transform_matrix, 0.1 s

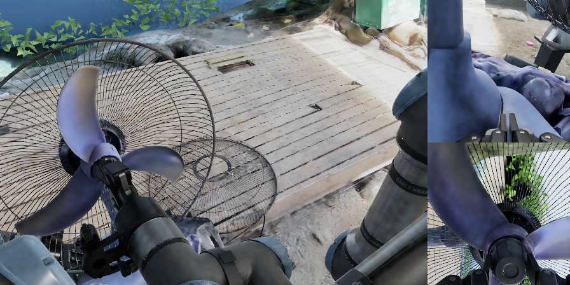R 418 59 547, 99 0 -12, 12 0 99, 41. L 476 98 208, -38 -80 -47, -93 31 21, 7. Camera -86 167 1065, 62 -39 -67, -53 -84 0
right matrix: 0.002 0.117 0.993 0.418 1.000 -0.005 -0.002 0.059 0.004 0.993 -0.117 0.547; gripper: 0.041
left matrix: 0.017 -0.926 -0.376 0.476 -0.515 0.315 -0.798 0.098 0.857 0.207 -0.471 0.208; gripper: 0.007

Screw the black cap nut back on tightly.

right matrix: 0.010 0.116 0.993 0.420 0.998 -0.062 -0.003 0.060 0.061 0.991 -0.116 0.547; gripper: 0.001
left matrix: 0.017 -0.926 -0.377 0.476 -0.515 0.315 -0.797 0.098 0.857 0.207 -0.472 0.208; gripper: 0.006
